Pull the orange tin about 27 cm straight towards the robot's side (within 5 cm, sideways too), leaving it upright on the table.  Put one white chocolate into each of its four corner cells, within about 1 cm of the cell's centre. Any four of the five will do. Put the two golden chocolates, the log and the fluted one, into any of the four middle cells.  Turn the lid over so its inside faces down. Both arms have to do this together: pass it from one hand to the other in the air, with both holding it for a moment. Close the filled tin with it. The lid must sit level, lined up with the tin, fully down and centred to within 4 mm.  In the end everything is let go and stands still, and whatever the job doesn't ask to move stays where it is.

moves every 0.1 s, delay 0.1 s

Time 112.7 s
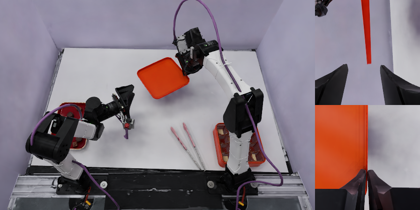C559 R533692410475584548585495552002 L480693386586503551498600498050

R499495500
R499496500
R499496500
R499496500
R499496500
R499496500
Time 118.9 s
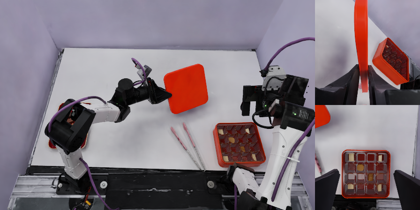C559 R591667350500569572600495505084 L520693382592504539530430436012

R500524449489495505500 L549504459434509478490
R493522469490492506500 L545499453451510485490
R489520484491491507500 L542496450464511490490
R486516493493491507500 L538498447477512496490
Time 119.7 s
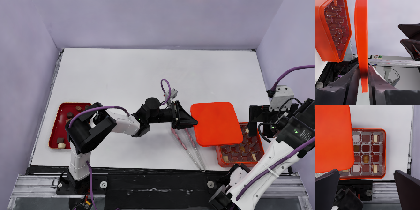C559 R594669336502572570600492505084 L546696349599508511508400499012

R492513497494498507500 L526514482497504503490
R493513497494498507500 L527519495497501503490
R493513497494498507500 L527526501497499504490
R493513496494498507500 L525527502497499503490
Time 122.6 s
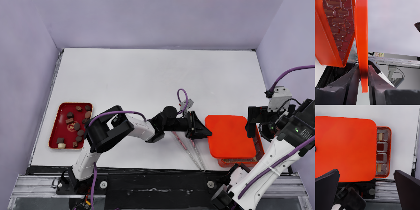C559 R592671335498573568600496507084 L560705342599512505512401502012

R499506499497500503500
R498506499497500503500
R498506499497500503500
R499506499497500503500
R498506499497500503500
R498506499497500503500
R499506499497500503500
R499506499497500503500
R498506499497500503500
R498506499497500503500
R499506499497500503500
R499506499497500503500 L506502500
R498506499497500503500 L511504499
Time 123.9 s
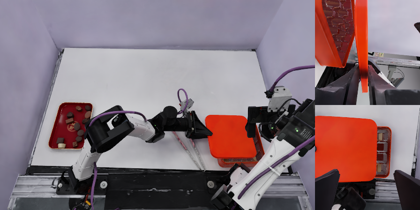C559 R592671335498573568600496507084 L560705343599511505511401502012

R498506499497500503500 L519506499
R498506499497500503500 L522508497500501500490
R499506499497500503500 L524509496
R499506499497500503500 L524510497
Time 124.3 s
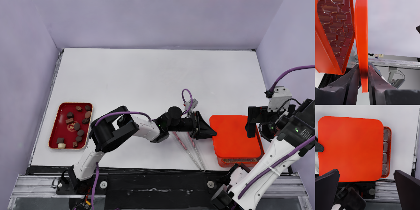C559 R592671335498573568600496507084 L566706343599510505510400501012

R499505499497500503500 L523512498
R499505499497500503500 L523513498
R499504499497500503500 L517515498499500503490
R499504499498500502500 L512517499499500504490
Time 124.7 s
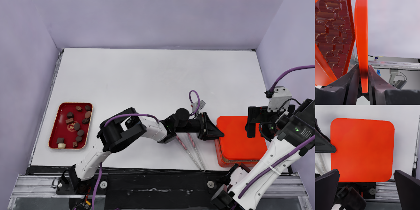C559 R592671335498574567600496507084 L573707342600507504508400499012

R499504499498500502500 L505519499498500505490
R499503499 L503519499498499505490
R499503499 L501518499499499505490
R499503499 L501518499499499505490
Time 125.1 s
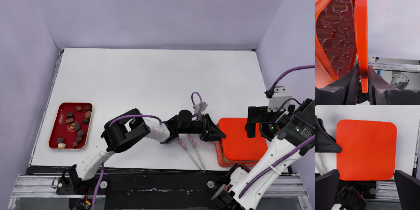C559 R592672335498574567600497507084 L576711342600509504509400500012

R499503499 L501514498499500504490
R499503499 L501510498500500504490
R499503499 L500507498500500503490
R499503499 L500505498
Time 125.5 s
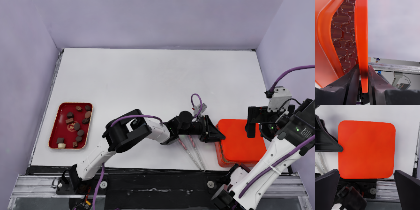C559 R592672335497574567600497507084 L576714343599511504511401501012

R499502500 L500505498
L500505498
L500505498
L500505498
L500505498
L500505498
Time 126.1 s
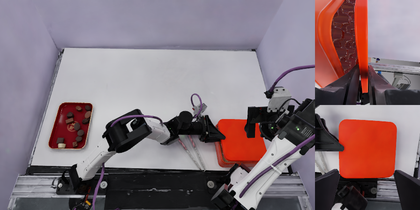C559 R592672335496575566600498508084 L576714343599511505511401501012

L500504498
L500502499
hold
hold
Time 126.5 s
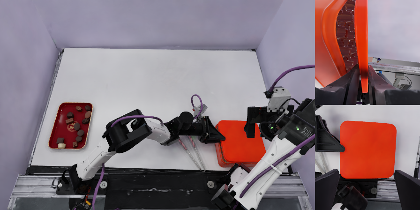C559 R592672335496575566600498508084 L576715342599513504513401501012

hold
hold
hold
L496503499
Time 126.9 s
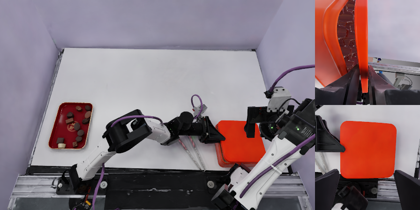C559 R592672335496575566600498508084 L576716342599513504513401501012

L492506497
L490508495
L487509494500500499490
L488509495
L490508495
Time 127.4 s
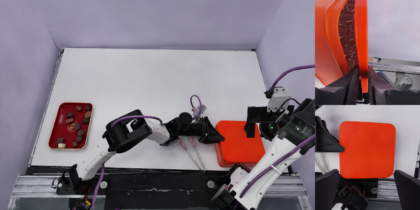C559 R592672335496575566600498508084 L575716342599512505512401500012

L492507496500501500514
L493507496499501501507
L493507496499501501506
L493508496
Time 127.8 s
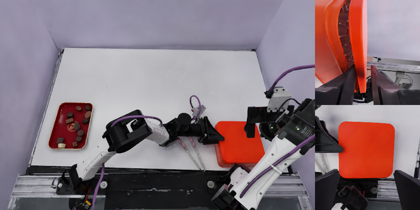C559 R592672335496575566600498508084 L574716341599511505511401500020

L493508496
L493508496
L494507497
L491502496501500497500
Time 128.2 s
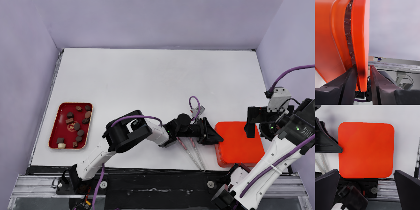C559 R592672335496575566600498508084 L574717341599512505512401500018

L487499494503500494500
L480496490505500490500
L476492489506500488500
L476484492506500489528
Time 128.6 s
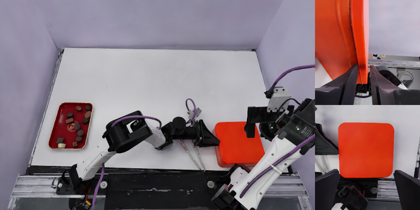C559 R592672335496575566600498508084 L569718339600507505507400498018

L479474496505500491528
L475462500504500493521
L468455500503501495500
L463448502503501495500
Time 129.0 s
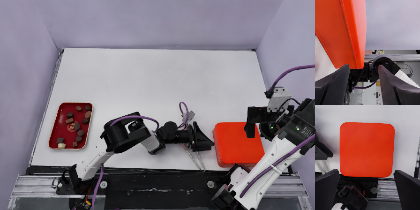C559 R592672335496575566600498508084 L562716335600503505503400496045

L461446505503500495500
L467455504502500497500
L472467501
L484484500
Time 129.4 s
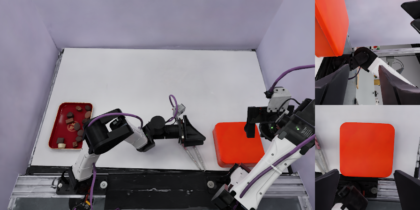C559 R592672335496575566600498508084 L551701335600497505497400492045

L491497501498501503500
L496505503498501503500
L497506503498501504500
L497505503498500503500
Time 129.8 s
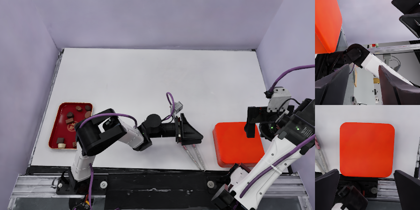C559 R592672335496575566600498508084 L549697335600495504496400492045

L498505504498500503500
L498504504498500503500
L498504504498500503500
L498504504498500503500
L498504504498500503500
L498504504498500503500
L498503504
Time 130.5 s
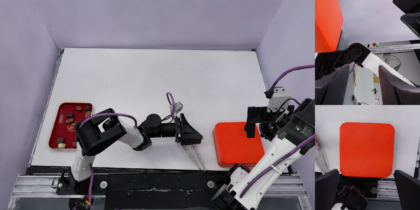C559 R592672335496575566600498508084 L548698335600497504497400492045

L499501502
hold
L500497500
L500496500
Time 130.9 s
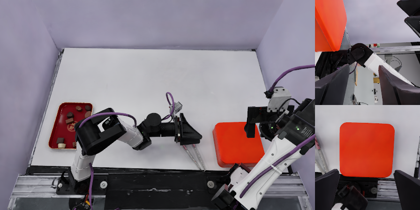C559 R592672335496575566600498508084 L548699336600499504499400494045

L500496500
L500495500
L500495500
L500495500
L500495500
L500495500
L500495500
L500495500
L500496500
L500497500
hold
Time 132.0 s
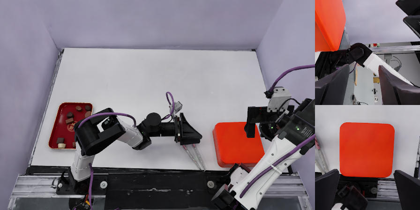C559 R592672335496575566600498508084 L548699335600499504499400494045

hold
hold
hold
hold
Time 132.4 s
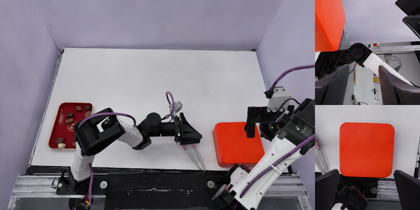C559 R592672335496575566600498508084 L548698335600499504499400493045

done
